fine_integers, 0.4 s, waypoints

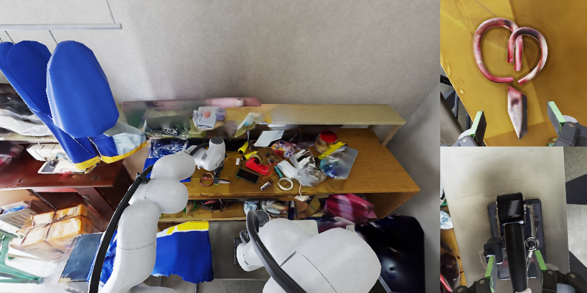R 296 -180 36, 8 -17 -98, -100 0 -8, 55. L 684 54 37, 0 0 -100, 99 -14 0, 87. Camera -50 11 1087, 70 2 -72, 2 -100 -1
29574,-18007,3643,21617,-21732,2653,5493,68363,5399,3720,-23654,-20624,36,8734

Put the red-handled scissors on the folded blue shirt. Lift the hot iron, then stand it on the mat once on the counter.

29707,-18308,931,21635,-21783,2623,5455,68541,5161,962,-23689,-20630,11,8735
